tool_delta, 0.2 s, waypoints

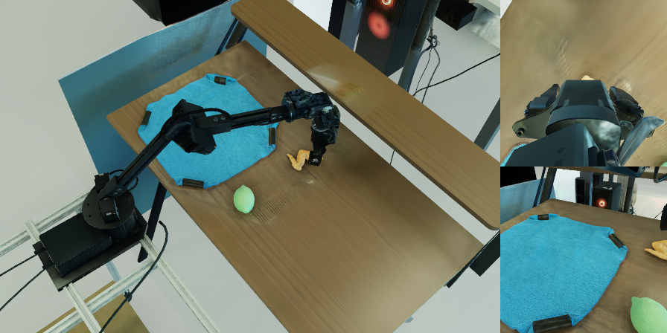R 145 940 679, 1 100 1, -17 1 -99, 56. Camera 980, 0 83 56, 100 0 0

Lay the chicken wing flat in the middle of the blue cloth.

R501502511500500500500
